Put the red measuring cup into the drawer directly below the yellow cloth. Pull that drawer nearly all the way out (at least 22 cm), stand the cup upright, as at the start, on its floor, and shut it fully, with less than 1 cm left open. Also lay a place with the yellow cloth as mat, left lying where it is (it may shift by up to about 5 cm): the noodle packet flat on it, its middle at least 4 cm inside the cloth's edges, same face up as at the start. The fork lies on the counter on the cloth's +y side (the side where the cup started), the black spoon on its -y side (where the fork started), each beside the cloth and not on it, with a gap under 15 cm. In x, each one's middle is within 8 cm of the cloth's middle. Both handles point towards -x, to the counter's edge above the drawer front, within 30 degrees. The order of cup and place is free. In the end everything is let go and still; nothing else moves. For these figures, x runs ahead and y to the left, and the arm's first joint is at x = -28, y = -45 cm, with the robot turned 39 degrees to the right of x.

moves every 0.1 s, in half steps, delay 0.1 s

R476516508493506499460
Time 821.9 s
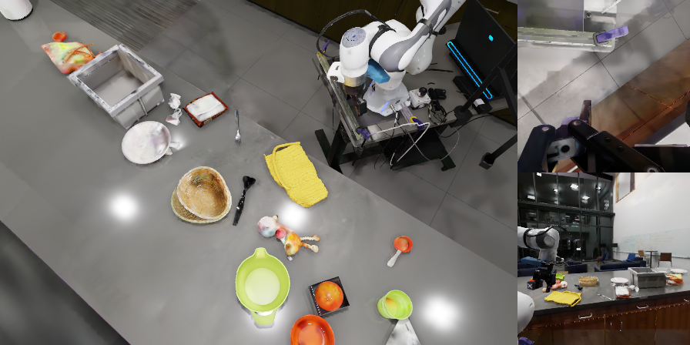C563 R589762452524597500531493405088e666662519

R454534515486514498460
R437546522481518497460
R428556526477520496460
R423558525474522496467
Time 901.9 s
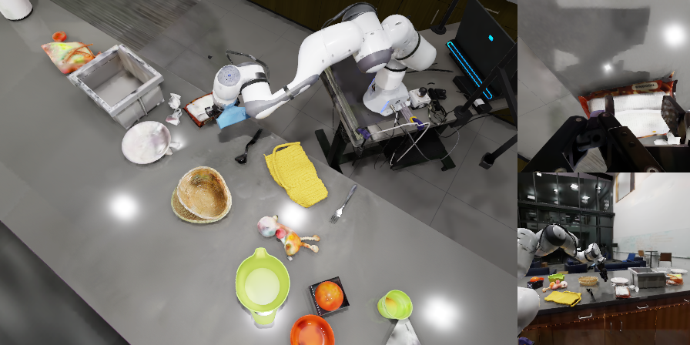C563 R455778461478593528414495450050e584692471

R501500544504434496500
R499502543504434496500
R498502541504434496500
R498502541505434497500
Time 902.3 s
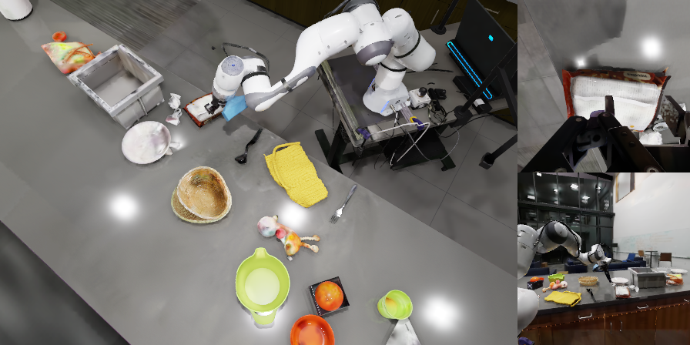C563 R450780468470593522432495427050e583689476

R498500538505434497500
R498500538505434497500
R498500536505434497500
R496500534504434498500
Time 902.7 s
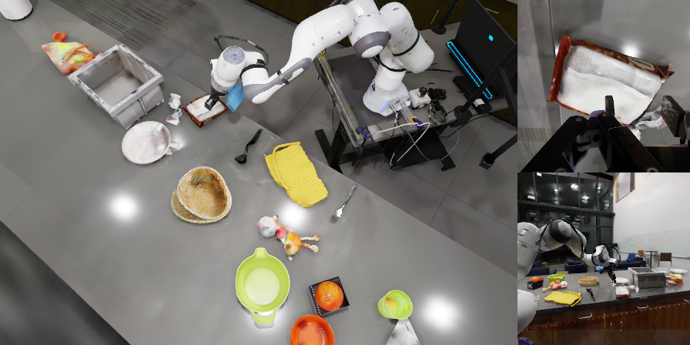C563 R445781475464592515456497410050e581687482

R496500531504434498500
R497500527501438499500
R500500521501444499500
R504498514501450499500
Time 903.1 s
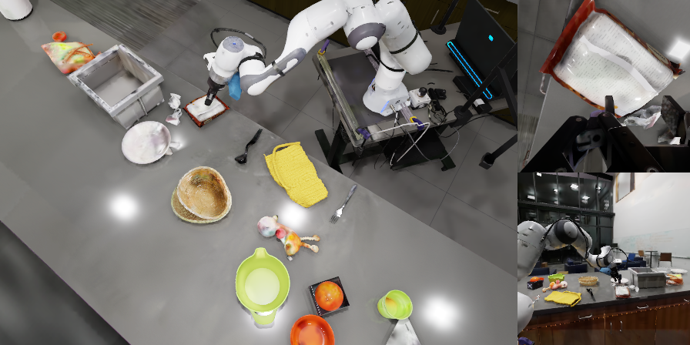C563 R441782481461592508479499402050e578687488

R510496501501462499500
R511494497501468499500
R511494494501470499500
R508494497500470500500
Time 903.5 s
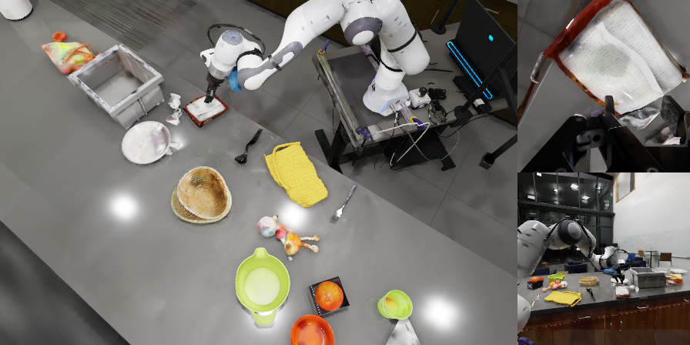C563 R439783484460592502495500400050e577687493

R504494501500470500500
R502494504500470500500
R503492503500474500500
R504492496500480500500
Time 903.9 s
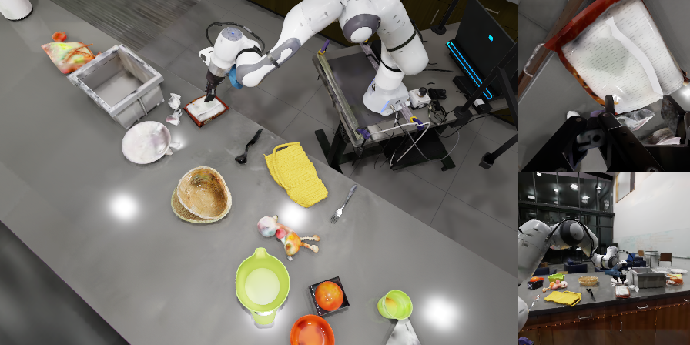C563 R438783487460592498506500400050e576687496

R507492490500484500500
R508494485501488499500
R509494484501488499500
R509494487501490499500
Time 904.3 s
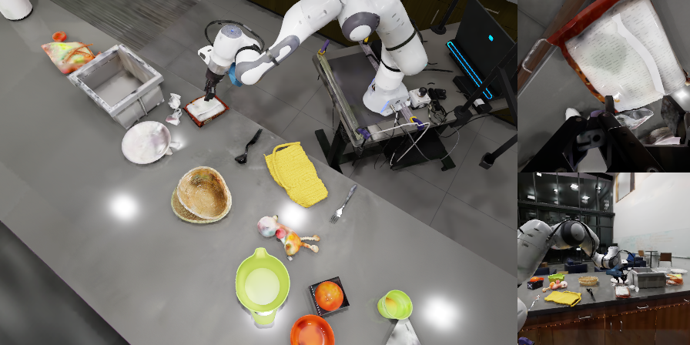C563 R438783486460592497509500400050e576687497

R511496491501492499500
R508496497
R510496501
R509498502
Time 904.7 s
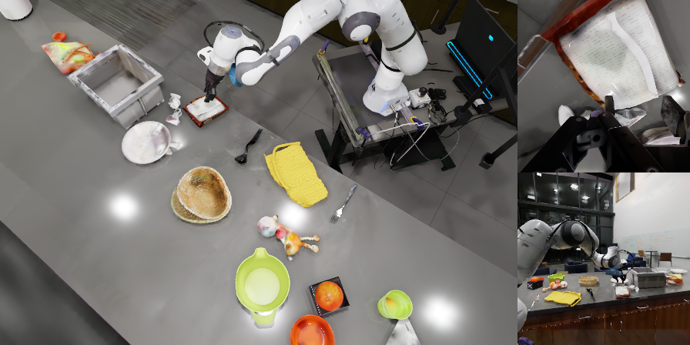C563 R438782485460592496512501401050e576687497

R509500502
R510502501
R510502501
R507502501
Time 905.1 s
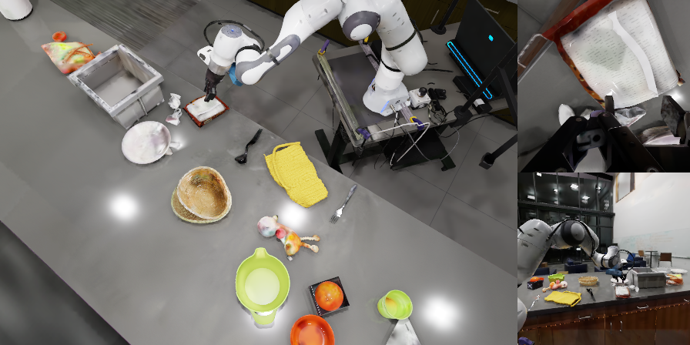C563 R439782485460592495512500401050e576687497

R504500501
hold
hold
hold
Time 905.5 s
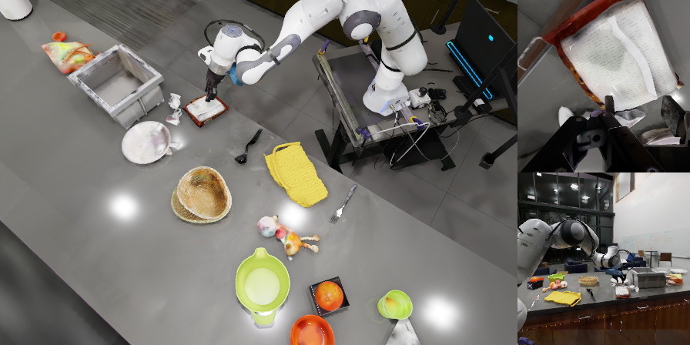C563 R439782485461592495512500401050e576687498

hold
R482520505
R465540512499502501500
R451562515
R440580516500504503500
R441586509
R446586500499502507500
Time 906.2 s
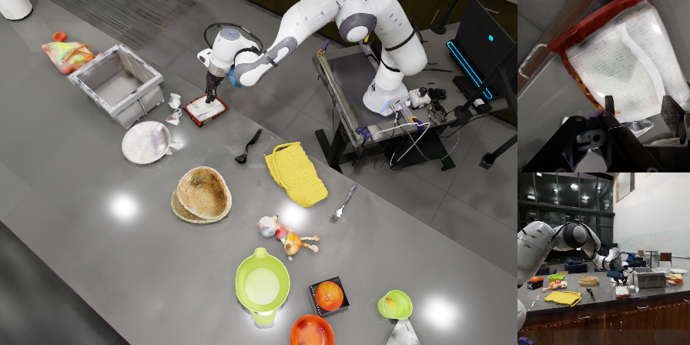C563 R438790488463593497511501401050e573691498

R452568494498500509500
R457552494498500509500
R461540495498500509500
R464534495498500509500
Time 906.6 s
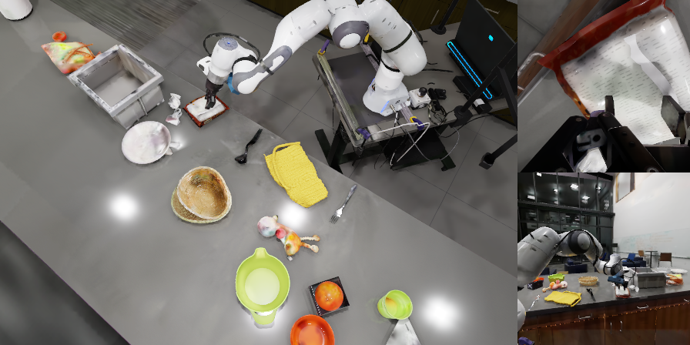C563 R436799488463593497511501401050e569696498

R466526496498500509500
R467518495498500509500
R479518508497500503500
R491518519499500499500
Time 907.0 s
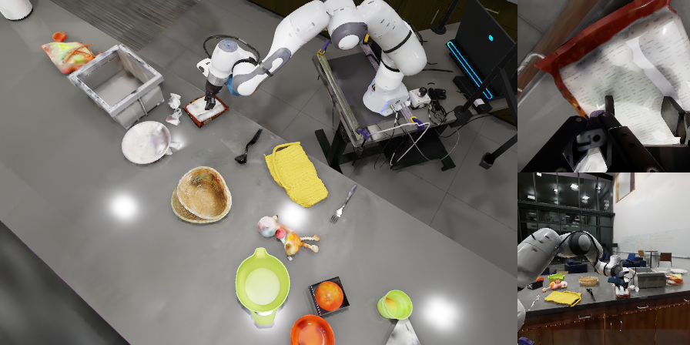C563 R436800488463593497511501401050e568697498

R505518534500500494500
R518518546499500489500
R530518551499500486500
R541516553501500484500
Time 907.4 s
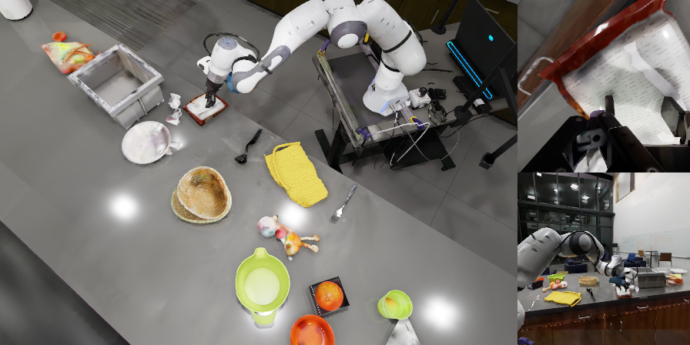C563 R437801494466594497511501401050e569696500

R535516536499500489500
R526516518498500493500
R520484510496500496538
R519452506493500496538
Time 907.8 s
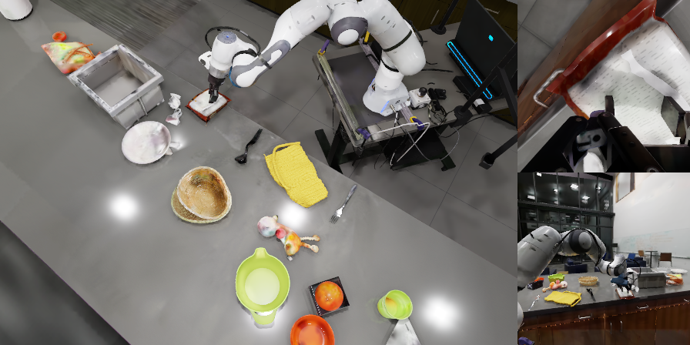C563 R440800499469595498510501401053e570694502

R519450512477504498535
R521454516463508502526
R527472527453510504518
R530488535451512504509
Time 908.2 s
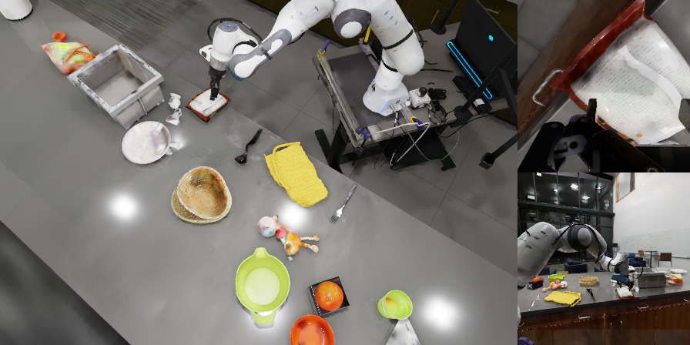C563 R442793500469594485507487401087e572690508

R530496535451512504500
R529496534451512507500
R526496531451514507500
R524494533451514507500
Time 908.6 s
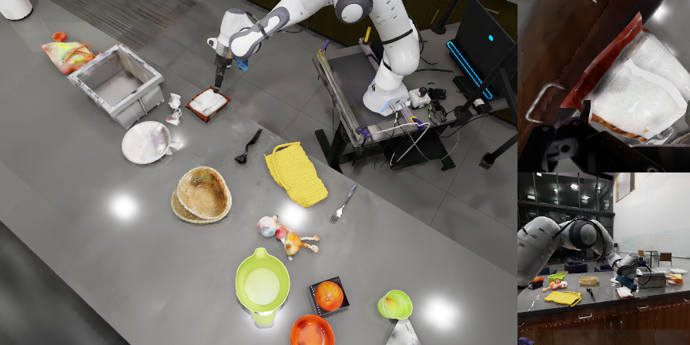C563 R447793505466587463502462408088e575687519

R524496533449514506500
R523496534449516506500
R522500536449516506500
R519504536449516506500
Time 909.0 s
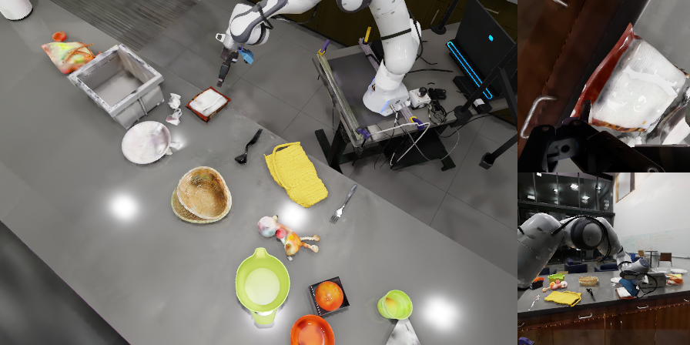C563 R451791509461573444498439421088e578686529

R515512535449516506500
R509518535449516506500
R508528536448518504500
R506532538448518504500
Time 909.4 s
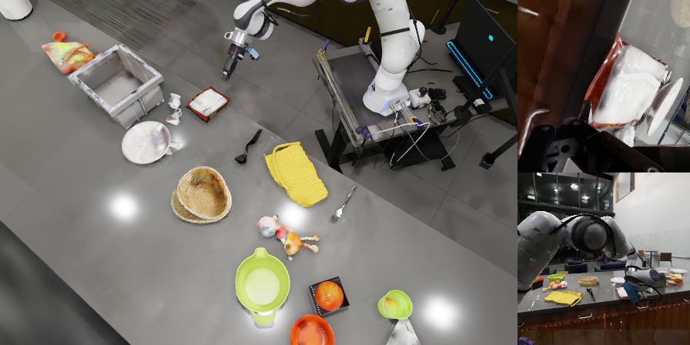C563 R455791512457559432496423436088e580688537

R503538538448518504500
R502542540446518506500
R498546538449518506500
R495546536453518504500
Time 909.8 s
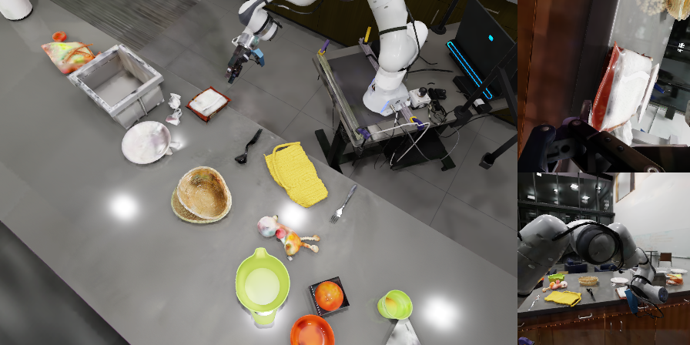C563 R458794515452539422494409458088e581693547

R489544533461516505500
R482538529468514503500
R479534527473514503500
R477532528476514503500
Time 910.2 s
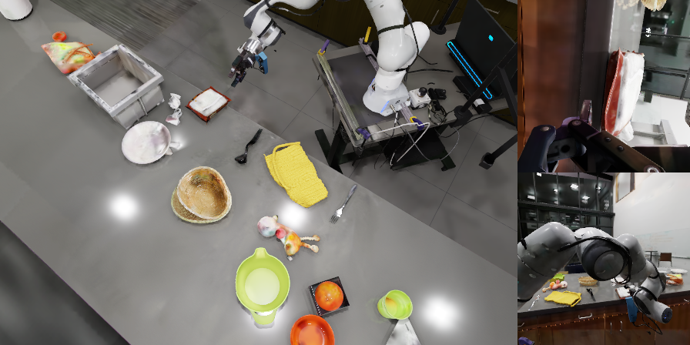C563 R461798517447522418494403478088e581701555

R480532528477512501500
R482534529477512501500
R482532529480512501500
R480530528486510501500
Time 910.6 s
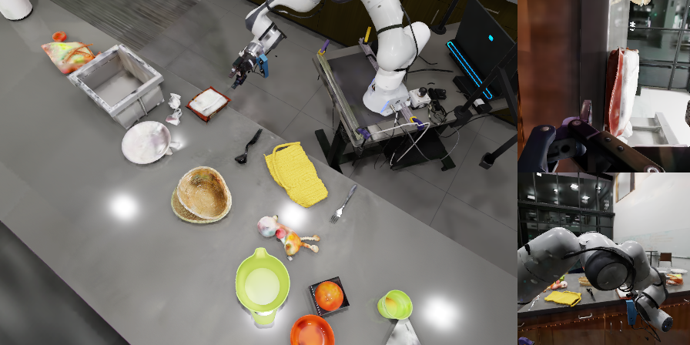C563 R461800518445515418494401486088e580705557

R482526526492510500500
R481522524494508500500
R480520522494508500500
R483520522496508499500
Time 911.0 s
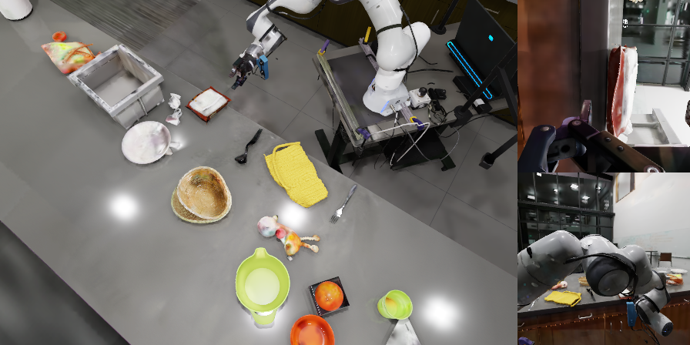C563 R460800519444512418494401490088e580708559

R485520519496506499500
R491518513
R495514509
R499506504
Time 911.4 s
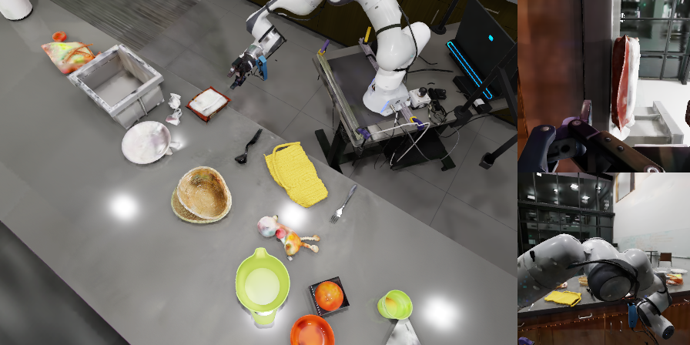C563 R458803521442510419494400492088e579711560

hold
hold
R503496497
R503498497
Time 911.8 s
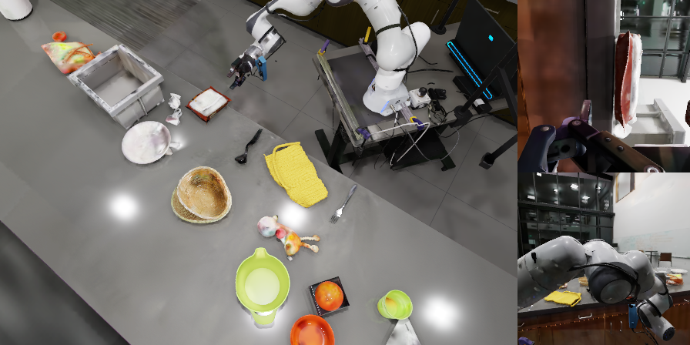C563 R458803521442510419494400492088e579712560

R503498497
R503498497
R503498497
R503498497
R504498498
R504498498
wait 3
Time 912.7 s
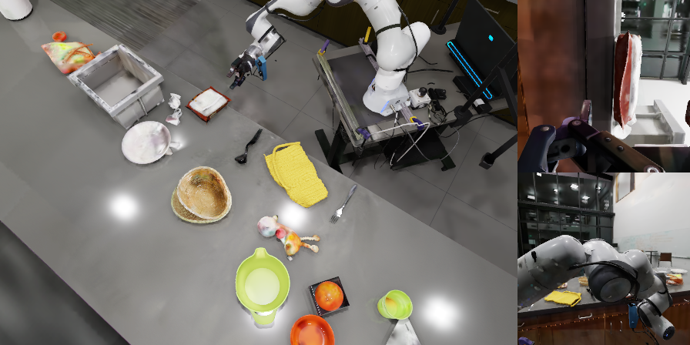C563 R458803521442510419494401491088e579711560

R504500498
hold
hold
hold
hold
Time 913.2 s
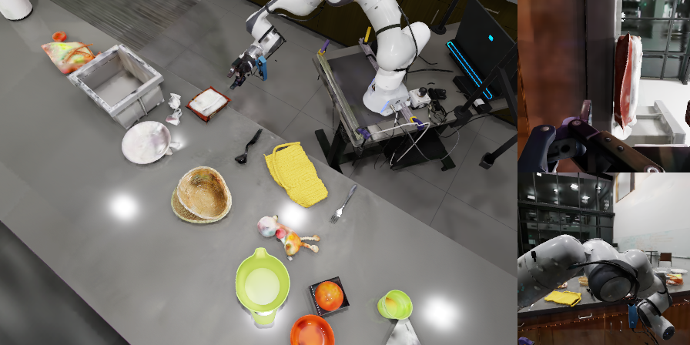C563 R458803521442511419494401491088e579711559

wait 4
R482506484
R463510467
R448514448
R434518436
R427524434
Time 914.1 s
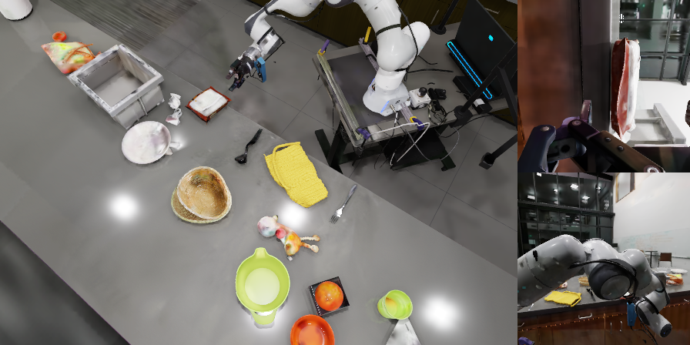C563 R456802515443510418494401492088e577711557

R426528439
R431526451
R437524462
R451522483499506501460
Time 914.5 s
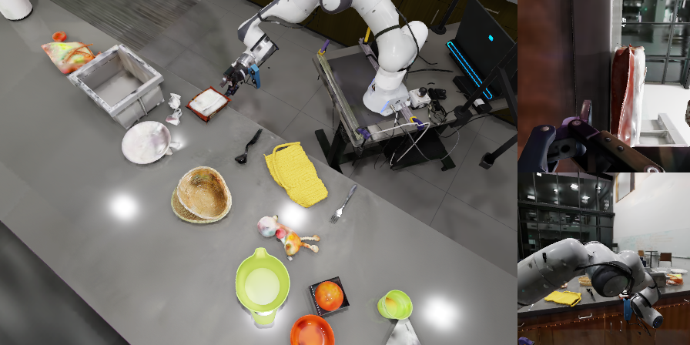C563 R449803505444511418493401491088e572714552

R460520496499506501460
R469518507500506500460
R472518510500506500460
R475518507500506500460
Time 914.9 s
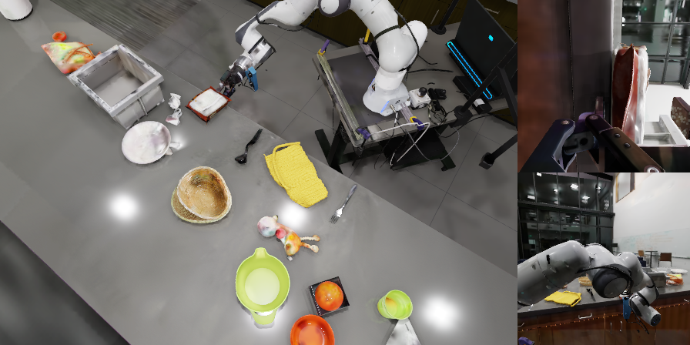C563 R447803504444511418494401491057e571716551

R476518506500506500460
R480516504499504501460
R486510501499502501461
R493504502499502501470
